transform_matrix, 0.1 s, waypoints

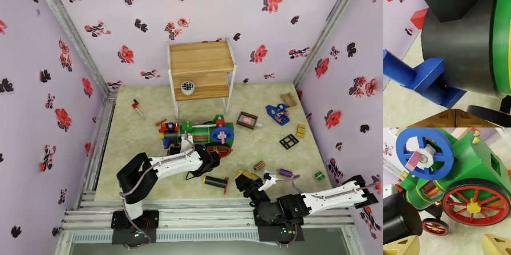R 134 -140 189, 90 42 -12, 22 -67 -71, 46. L 264 137 153, 70 58 -43, 36 -79 -49, 0. Camera -129 44 961, 53 1 -85, -1 -100 -2
right matrix: 0.371 0.220 0.902 0.134 -0.611 -0.674 0.416 -0.140 0.699 -0.705 -0.115 0.189; gripper: 0.046
left matrix: 0.623 0.357 0.695 0.264 -0.190 -0.794 0.578 0.137 0.759 -0.492 -0.427 0.153; gripper: 0.000

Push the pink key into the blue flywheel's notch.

right matrix: 0.363 0.220 0.905 0.134 -0.609 -0.680 0.409 -0.140 0.705 -0.700 -0.113 0.188; gripper: 0.047
left matrix: 0.616 0.353 0.704 0.273 -0.178 -0.808 0.562 0.136 0.767 -0.471 -0.435 0.152
